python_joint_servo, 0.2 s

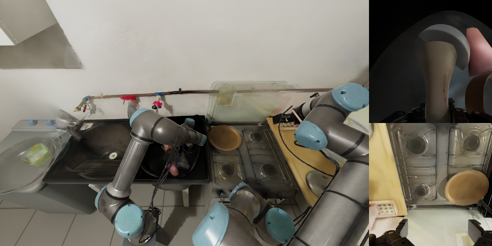R joints 44 -128 110 -95 -71 -41, 369 -372 441, 49 -3 -87, 2 100 -2, 87. L joints 58 -39 91 -113 -92 -55, 519 127 -140, -42 22 -88, -31 88 36, 32. Camera -106 58 970, 66 4 -75, 3 -100 -2
right.servo_j([0.771, -2.230, 1.924, -1.656, -1.231, -0.719])
right.gripper.move(0.087)
left.servo_j([1.016, -0.683, 1.581, -1.980, -1.614, -0.951])
left.gripper.move(0.032)

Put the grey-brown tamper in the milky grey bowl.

left.servo_j([1.015, -0.706, 1.590, -1.966, -1.614, -0.952])
left.gripper.move(0.000)
